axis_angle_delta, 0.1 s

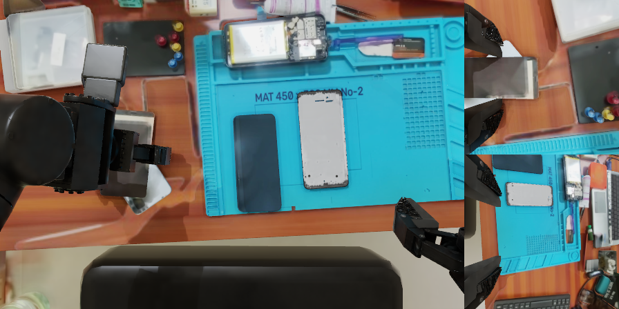R 255 -250 144, 42 0 -91, 0 -100 0, 82. L 319 188 3, 0 1 -100, -12 -99 -1, 73. Camera 298 21 703, 2 0 -100, 0 -100 0

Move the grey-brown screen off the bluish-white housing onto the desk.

right rotation: -0.78 0.37 0.51 0.1
left position: -0.2 -0.1 0.3; rotation: -0.83 0.49 0.28 0.3; gripper: 7.0
